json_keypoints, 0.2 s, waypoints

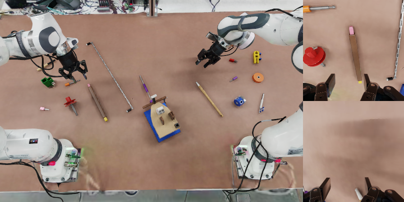R 499 -289 75, -26 51 -82, -1 -85 -53, 63. L 362 403 173, -37 -16 -92, 36 -93 2, 53. Camera -85 18 1042, 34 0 -94, -1 -100 -1
{"right": {"points": [530.5, -350.5, 173.7, 499.1, -254.0, 97.3, 498.7, -324.7, 53.5]}, "left": {"points": [405.8, 421.4, 283.3, 374.6, 368.7, 174.0, 348.7, 436.4, 172.8]}}

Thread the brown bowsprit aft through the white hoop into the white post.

{"right": {"points": [540.9, -375.8, 179.7, 508.2, -282.9, 99.6, 507.1, -355.2, 59.0]}, "left": {"points": [392.4, 409.8, 245.2, 360.2, 353.8, 137.9, 329.6, 419.1, 137.2]}}
